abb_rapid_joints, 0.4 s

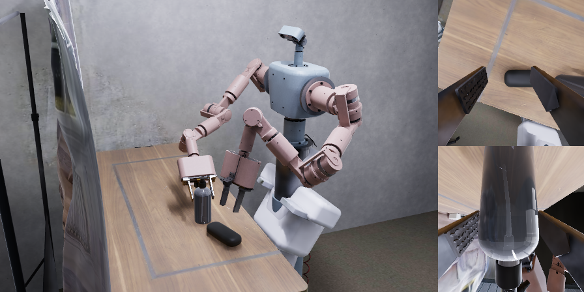R joints -39 111 69 -25 63 55 98, 523 204 112, 9 84 -53, -99 11 0, 76. L joints 17 53 126 94 -54 -123 129, 493 423 175, 32 12 -94, 34 -94 0, 62. Camera 995 1671 889, -33 -88 -34, -94 35 0
T_ROB_R: MoveAbsJ [-39.3,110.8,69.0,-24.8,62.9,55.1,98.3], vmax, fine, tool0;
T_ROB_R: g_MoveTo 75.8;
T_ROB_L: MoveAbsJ [17.0,52.8,125.8,94.1,-53.8,-122.8,128.6], vmax, fine, tool0;
T_ROB_L: g_MoveTo 61.9;

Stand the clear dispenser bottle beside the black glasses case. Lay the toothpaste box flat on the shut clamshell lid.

T_ROB_R: MoveAbsJ [-40.7,109.2,67.2,-30.1,62.5,56.9,102.1], vmax, fine, tool0;
T_ROB_R: g_MoveTo 82.0;
T_ROB_L: g_MoveTo 62.5;
